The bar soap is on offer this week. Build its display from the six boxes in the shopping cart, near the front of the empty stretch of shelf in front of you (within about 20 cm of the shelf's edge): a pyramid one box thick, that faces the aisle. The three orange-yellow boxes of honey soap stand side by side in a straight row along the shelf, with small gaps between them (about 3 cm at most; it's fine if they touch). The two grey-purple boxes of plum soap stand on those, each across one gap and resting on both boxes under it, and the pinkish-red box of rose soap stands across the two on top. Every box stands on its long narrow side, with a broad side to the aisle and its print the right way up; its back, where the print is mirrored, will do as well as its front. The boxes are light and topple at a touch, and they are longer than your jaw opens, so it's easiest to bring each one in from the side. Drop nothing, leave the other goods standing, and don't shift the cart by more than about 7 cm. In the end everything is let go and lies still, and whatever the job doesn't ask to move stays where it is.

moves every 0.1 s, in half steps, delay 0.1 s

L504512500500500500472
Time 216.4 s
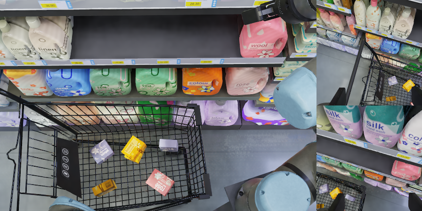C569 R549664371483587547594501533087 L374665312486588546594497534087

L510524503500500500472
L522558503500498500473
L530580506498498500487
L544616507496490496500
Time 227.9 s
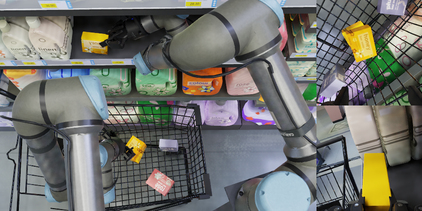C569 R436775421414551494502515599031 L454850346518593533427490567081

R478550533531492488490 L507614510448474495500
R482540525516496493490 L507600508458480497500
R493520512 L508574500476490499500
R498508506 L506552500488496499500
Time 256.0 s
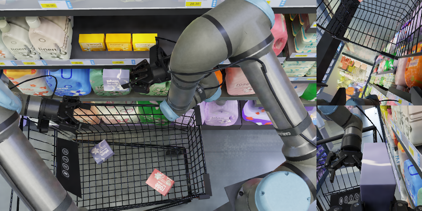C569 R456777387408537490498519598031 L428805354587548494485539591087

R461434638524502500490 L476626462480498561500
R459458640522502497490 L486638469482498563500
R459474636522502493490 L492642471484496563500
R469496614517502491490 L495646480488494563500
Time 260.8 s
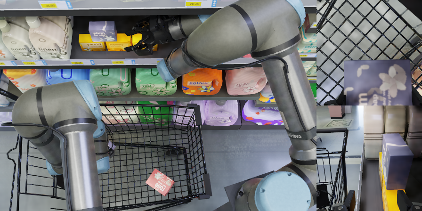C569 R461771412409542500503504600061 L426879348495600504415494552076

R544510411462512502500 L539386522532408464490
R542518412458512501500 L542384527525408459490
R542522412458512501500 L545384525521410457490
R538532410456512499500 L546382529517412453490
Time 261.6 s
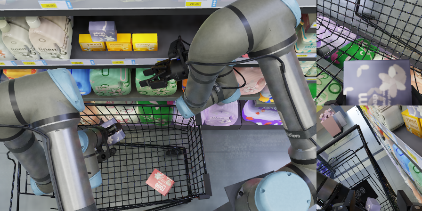C569 R475783378409542493519556581061 L444835356528586543430549448076

R513556423466512496500 L548390527502428430490
R500546440478508497500 L546394529497434424490
R493540453486504497500 L546398529493436423490
R486526475 L540406529492450435490
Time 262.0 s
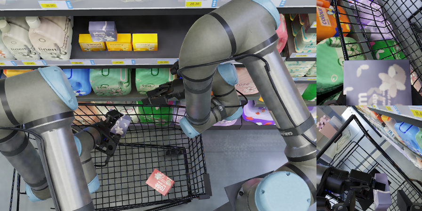C569 R475790368410542491524566572061 L451819360543572554478567429076

R487518485 L538410528493462447490
R490508497 L529432522498482472490
R496504498 L521452517501492486490
L509478509
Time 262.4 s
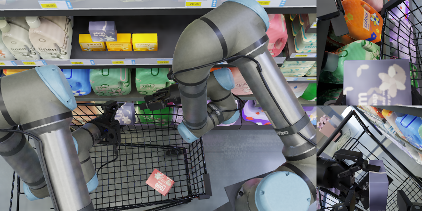C569 R474792366410542491524566571061 L457806364549563560506566425076

L502488506
L500496502
L500496502
L500496502
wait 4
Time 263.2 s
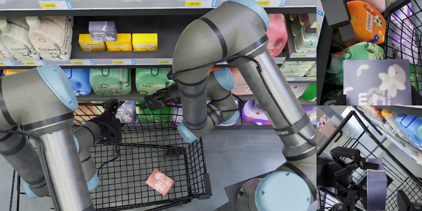C569 R473793366410542491524566571061 L458805364549563561506567426076

R492504500
R486508499
R464520500498500502500
R450528501498498504500
R442528498
R450524497
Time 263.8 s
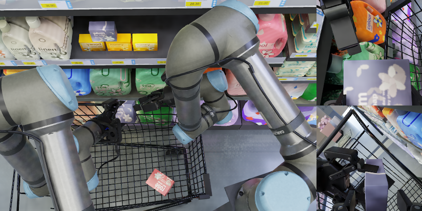C569 R466797366409541489522568570061 L458805364549563561506567426076

R462516496500500500495
R472514498500500500495
R486504499500500500460
R494502502500500500460
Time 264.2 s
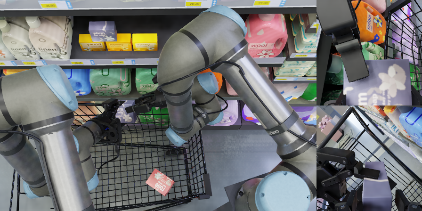C569 R460799365409541489522568570056 L458805364549563561506567426076

R500498502500500500460
R500498502500500500460
R500498502500500500469
R500498502500500500469
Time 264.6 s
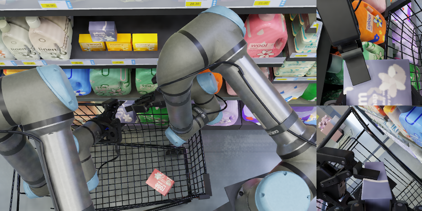C569 R460799365409541489522568570031 L457805364549563561506567426076

R500498502500500500469 L500500500500500500514
L500500500500500500511
L496496496500500500511
L493492492500500500508
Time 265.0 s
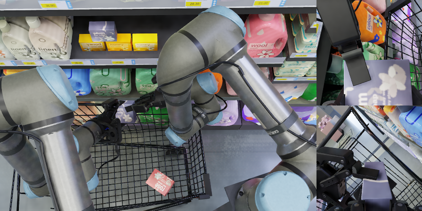C569 R461800365409541489522568570031 L458805364549563561506567426087

L485484485
L481480483
R509498511 L479478479
R519496519 L481480479
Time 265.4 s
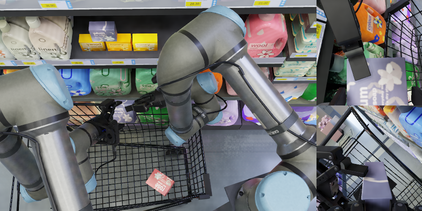C569 R461799366409541489522568570031 L455802361549563561506567426087

R531470546506500502490 L484486475
R536444564512500505490 L486490473
R538408591529496510490 L494510468496500502500
R536392600541492515490 L502526464494502504500
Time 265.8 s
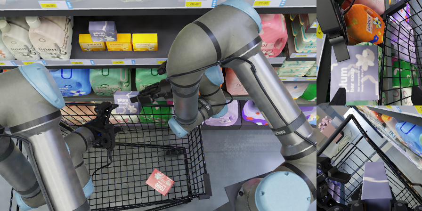C569 R467791376409540492521563575031 L453799357549563560506567426087

R527382608547490517490 L513552453485508509500
R521384606545490517490 L522564443481512513500
R513392607543490517490 L526582432475518516500
R509396613545490519490 L529588428473520518500
